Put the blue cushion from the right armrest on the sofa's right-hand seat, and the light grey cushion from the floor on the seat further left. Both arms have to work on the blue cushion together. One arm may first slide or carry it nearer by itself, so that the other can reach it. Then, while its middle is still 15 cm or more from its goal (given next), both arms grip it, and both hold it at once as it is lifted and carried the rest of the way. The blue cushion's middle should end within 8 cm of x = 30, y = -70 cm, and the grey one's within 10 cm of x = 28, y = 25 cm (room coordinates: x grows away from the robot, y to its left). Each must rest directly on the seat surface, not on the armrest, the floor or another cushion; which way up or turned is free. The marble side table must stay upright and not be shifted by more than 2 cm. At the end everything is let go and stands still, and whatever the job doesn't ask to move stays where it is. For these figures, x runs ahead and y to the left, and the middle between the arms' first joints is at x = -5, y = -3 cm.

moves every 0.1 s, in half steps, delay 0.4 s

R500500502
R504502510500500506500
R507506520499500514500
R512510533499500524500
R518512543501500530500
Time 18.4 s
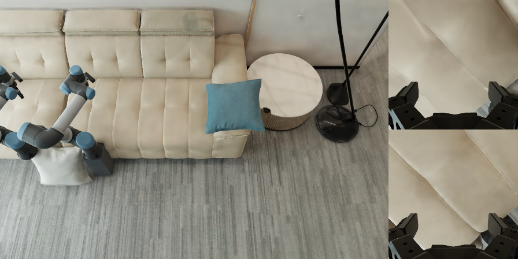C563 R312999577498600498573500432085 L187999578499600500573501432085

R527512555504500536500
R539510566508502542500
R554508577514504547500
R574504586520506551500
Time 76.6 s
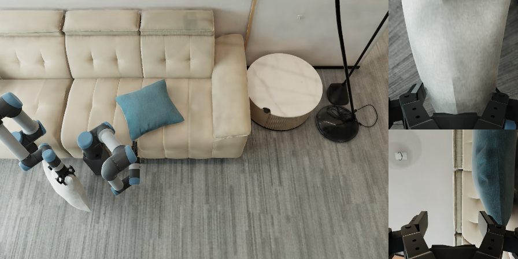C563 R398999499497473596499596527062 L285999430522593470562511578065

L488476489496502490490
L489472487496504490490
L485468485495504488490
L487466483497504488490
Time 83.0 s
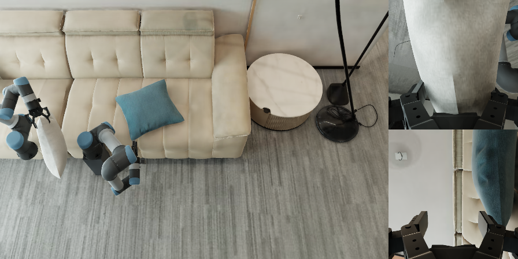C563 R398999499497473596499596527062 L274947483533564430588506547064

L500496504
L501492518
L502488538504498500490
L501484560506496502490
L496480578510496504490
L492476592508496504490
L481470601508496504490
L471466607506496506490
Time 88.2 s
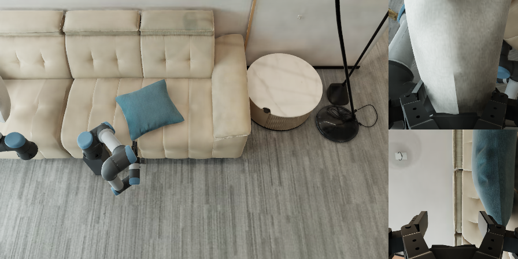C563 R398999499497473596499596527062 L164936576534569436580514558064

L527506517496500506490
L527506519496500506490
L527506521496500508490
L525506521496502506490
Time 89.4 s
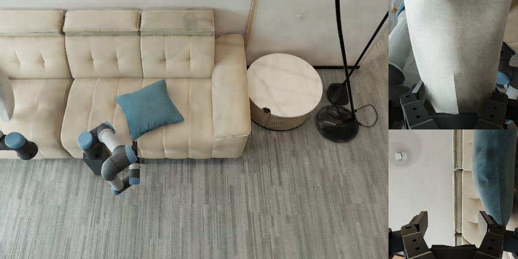C563 R398999499497473596499596527062 L173942583528567431580524556064

L529510515496502506490
L529512515496502508490
L529512515496502506490
L527512515496502506490
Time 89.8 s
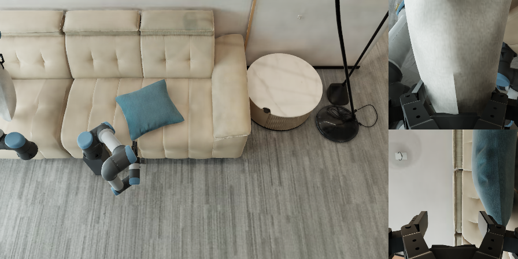C563 R398999499497473596499596527062 L178943586525566429579528554064

L527512515496502506490
L529512515498502508490
L529512515498502508490
L529512515496502506490
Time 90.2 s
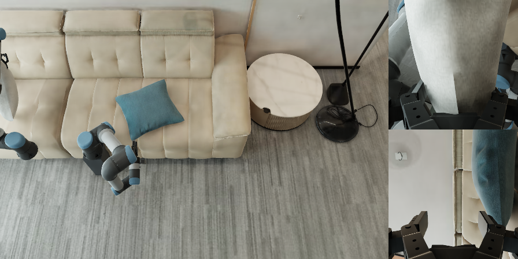C563 R398999499497473596499596527062 L183945588522565427579532552064

L529514515496502506490
L529514513496502506490
L527514513496500506490
L527514513496500506490
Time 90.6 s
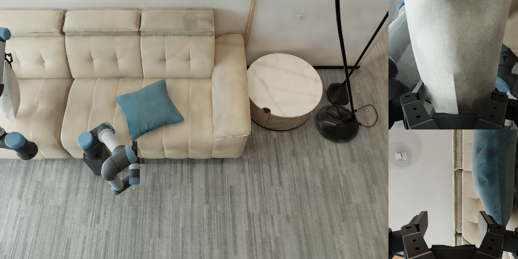C563 R398999499497473596499596527062 L188947590518565426578536551064

L527516515496500506490
L529516515496502508490
L527516517496502508490
L527514515496500506490
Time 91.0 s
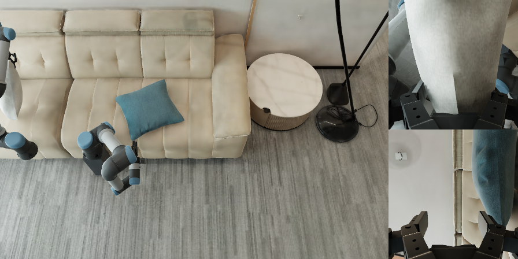C563 R398999499497473596499596527062 L193949593516563424577540549064

L525514515496500506490
L525516515496500506490
L527518517496500508490
L527518515496500506490
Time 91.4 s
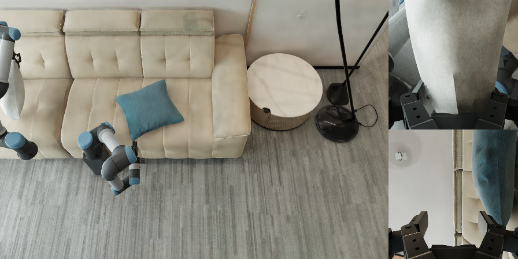C563 R398999499497473596499596527062 L197952595513562422576544548064

L527516515496500506490
L525516515498500506490
L525516517498500506490
L525518515498500506490
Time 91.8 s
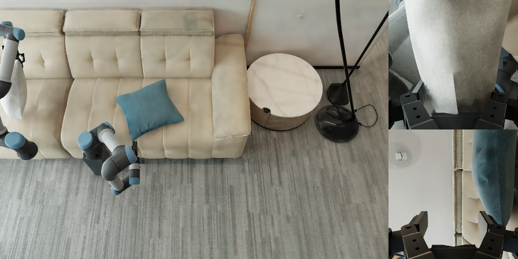C563 R398999499497473596499596527062 L202955598510560421574548547064

L525518517496500506490
L525518515496498508490
L525520517496498508490
L523518515496500506490
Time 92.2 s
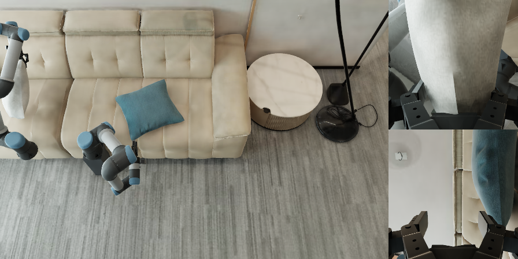C563 R398999499497473596499596527062 L206958601508559420572552546064

L523520515496500506490
L523520515496500506490
L525520513496498508490
L525520515496500506490
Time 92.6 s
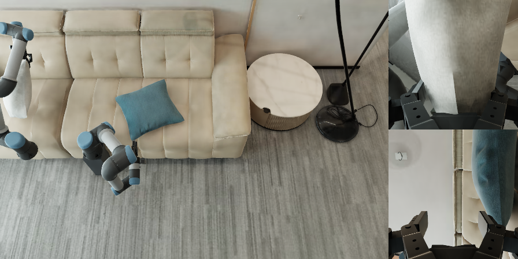C563 R398999499497473596499596527062 L210961603507558419570556545064

L525520515498500506490
L523520515498500506490
L523520513498498508490
L523522513496498508490
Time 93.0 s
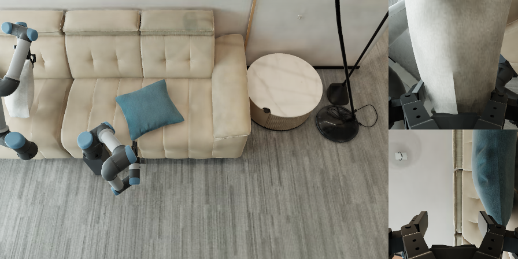C563 R398999499497473596499596527062 L213964606505556417568559544064

L525524513496500506490
L525524513496500506490
L525522513498500506490
L523522513498500506490
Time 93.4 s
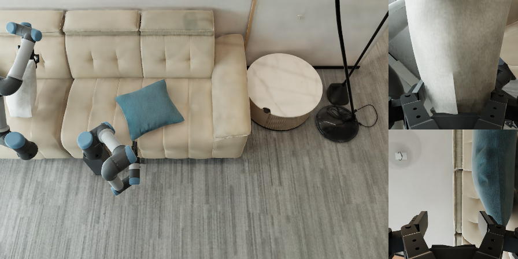C563 R398999499497473596499596527062 L217968608503555416565562543064

L523522513498500506490
L524524511498500506490
L526524511498500508490
L526526511498500506490
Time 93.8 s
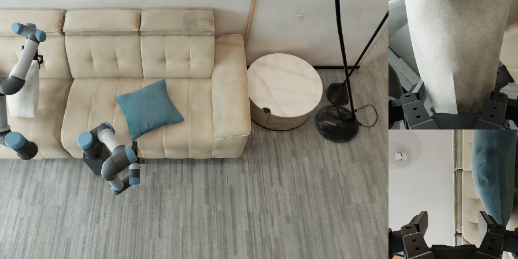C563 R398999499497473596499596527062 L221971611501553415563566542064

L526526511496500506490
L522524511496500506490
L524526509496500508490
L524526507498500508490
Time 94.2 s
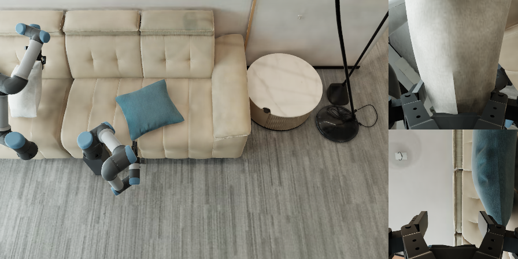C563 R398999499497473596499596527062 L225975612499552414560569541064

L524528503498502506490
L524528505498502506490
L524528505498502506490
L522528507498500508490
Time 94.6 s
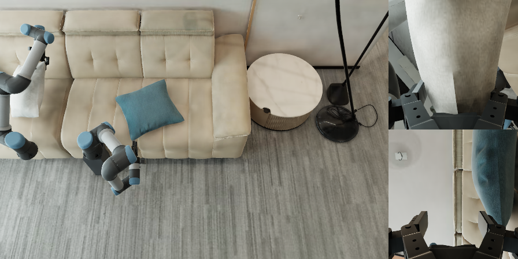C563 R398999499497473596499596527062 L228979614497550413557572539064

L522528503498502506490
L522530501498502506490
L524530499498504506490
L524530499498502508490
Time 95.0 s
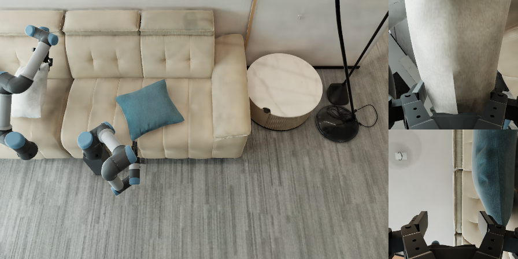C563 R398999499497473596499596527062 L232984615495548413555574538063

L524532499498502508490
L520530499498502506490
L518532497498504506490
L516532495496504506490
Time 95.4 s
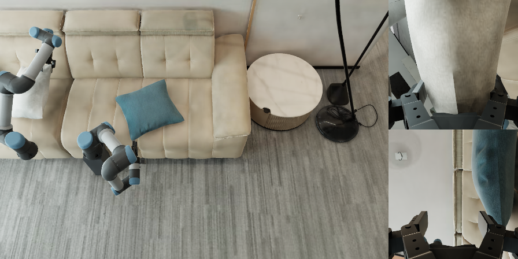C563 R398999499497473596499596527062 L236988615492547412552577536063

L516536493498504508490
L514534495498504508490
L514534493498504508490
L512530493498504506490
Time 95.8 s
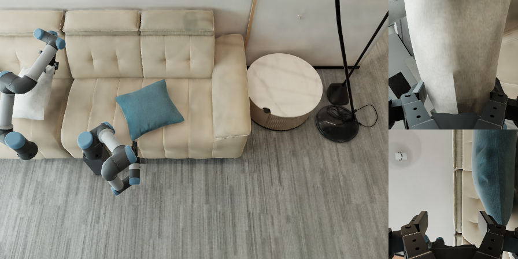C563 R398999499497473596499596527062 L239992614489545412550579535063

L512532491498504506490
L510532490498504508490
L508534490498504508490
L508534490498504508490
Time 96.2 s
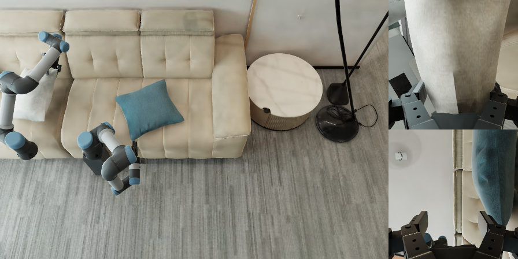C563 R398999499497473596499596527062 L242998613485543411547582532063

L509534488498504506490
L509532488498504506490
L509532488498504506490
L508530490498504508490
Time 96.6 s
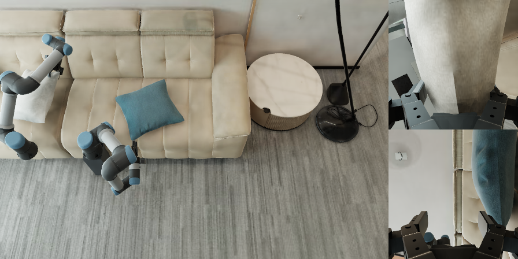C563 R398999499497473596499596527062 L243999611482541411544585530063

L506532490498504508490
L506534490498504508490
L507534488498504506490
L507534488498504506490
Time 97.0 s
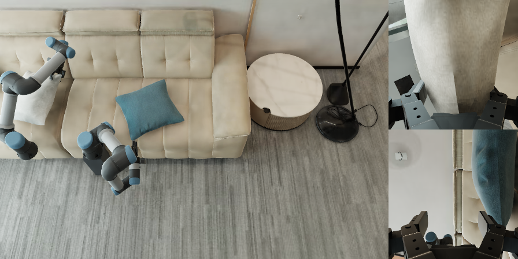C563 R398999499497473596499596527062 L245999609479539411541587528063

L505534488498504506490
L505534488498504508490
L505536488498504508490
L505536488498504508490
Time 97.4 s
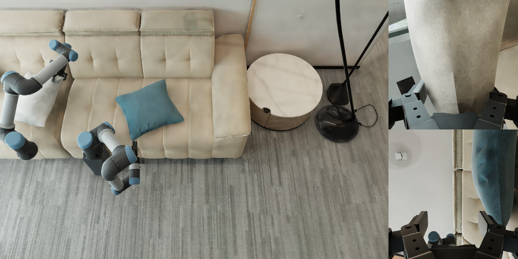C563 R398999499497473596499596527062 L246999607475537410538589526063

L505536488496504508490
L505534488496504508490
L503534488496504508490
L503534486498504508490
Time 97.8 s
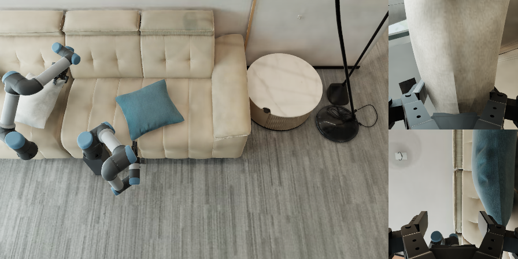C563 R398999499497473596499596527062 L247999605472535411535591524063

L503534484498504508490
L503534484498504508490
L501534484498504508490
L501532486498504508490
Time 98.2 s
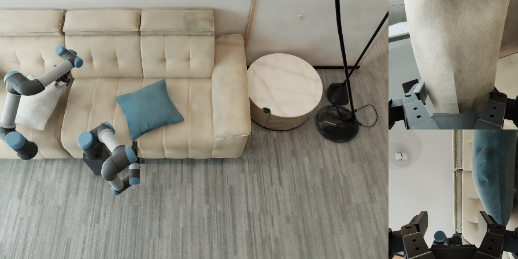C563 R398999499497473596499596527062 L247999603469532410532592522063

L501532484496504508490
L501532484496504508490
L499534482496504510490
L499534484498504508490
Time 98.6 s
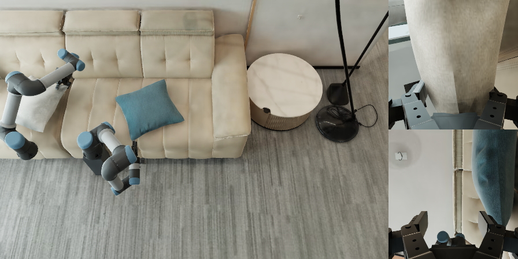C563 R398999499497473596499596527062 L247999601466529411528594520063

L499532486498504508490
L499528486498504506490
L499524488498504506490
L499522488498504506490
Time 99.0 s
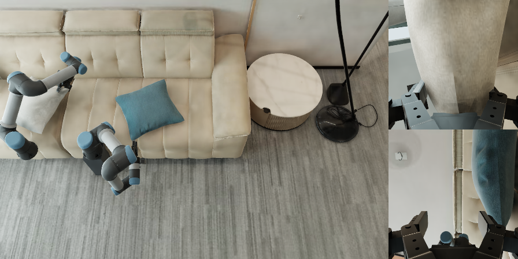C563 R398999499497473596499596527062 L248999598462525411524596517063

L498522490500502506490
L496520490
L496518490500502504490
L498516490
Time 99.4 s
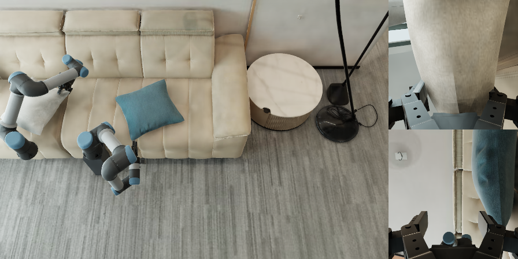C563 R398999499497473596499596527062 L247999596460523411520597516063

L498514492500504504490
L498514492
L498512494
L498512494498502502490
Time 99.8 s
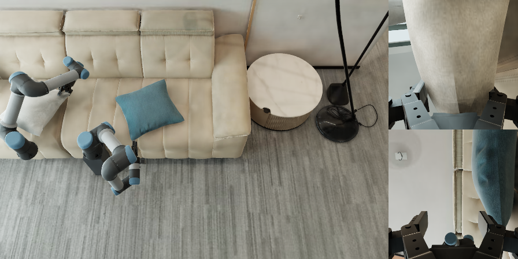C563 R398999499497473596499596527062 L247999594458521412518597515063

L498510494
L498510494
L498508494500502502490
L498506496
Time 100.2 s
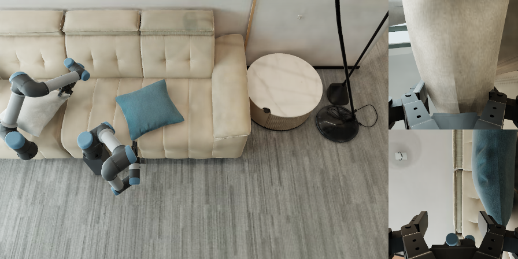C563 R398999499497473596499596527062 L247999593457520412516598515063

L498508496
L498508496
L500508496500502502490
L500506496
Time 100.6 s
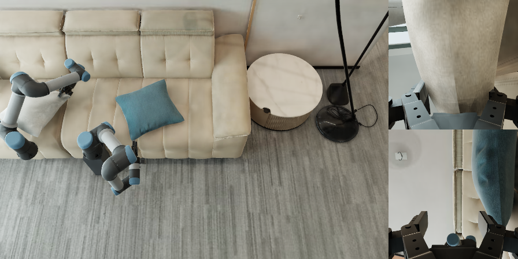C563 R398999499497473596499596527062 L246999592456519412515598514063

L500506496
L498506496
L498508496500502502490
L498508496
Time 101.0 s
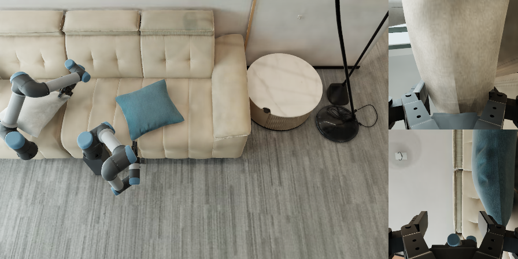C563 R398999499497473596499596527062 L246999591456519412515598513062

L500506496
L500504498
L500504498
hold
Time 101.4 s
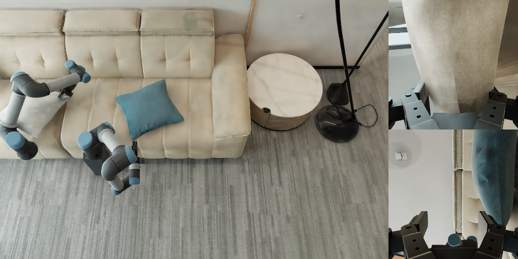C563 R398999499497473596499596527062 L246999590455518413514598513062

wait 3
L500502500500500502515
L500500500500500502515
L500500500500500500515
L500500500500500500511
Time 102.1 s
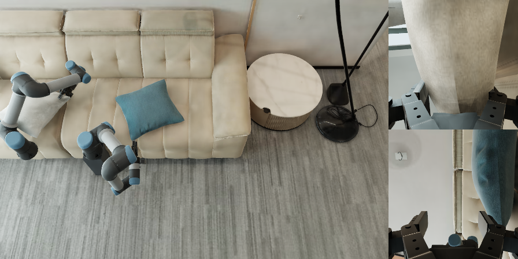C563 R398999499497473596499596527062 L246999590455518413513598513062

hold
hold
hold
hold
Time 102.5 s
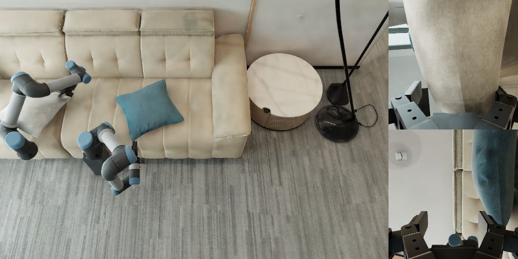C563 R398999499497473596499596527062 L246999590455518413513598513077

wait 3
L512500503
L524502505
L534504508
L534504506
L534506506
L522504503
L524504503
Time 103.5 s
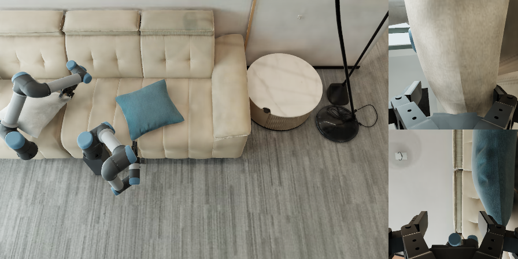C563 R398999499497473596499596527062 L248999591455518413513598513078

L526502503
L536502506
L534502506
L534504506
